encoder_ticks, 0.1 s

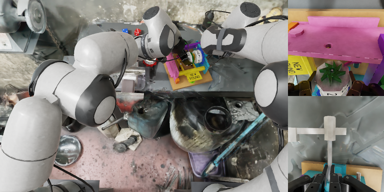R joints -4 29 2 -113 4 154 66, 666 -331 86, 20 4 -98, -94 -27 -20, 8. L joints -23 54 -15 -77 -28 144 -118, 635 -210 79, 1 -54 -84, 96 26 -15, 63. Camera 72 -2 922, 39 0 -92, 2 -100 1
2001,2380,2066,761,2098,3795,2804,8,1786,2658,1880,1173,1729,3689,711,63

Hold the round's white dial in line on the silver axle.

1999,2381,2066,763,2098,3796,2802,0,1786,2659,1879,1175,1729,3689,710,28
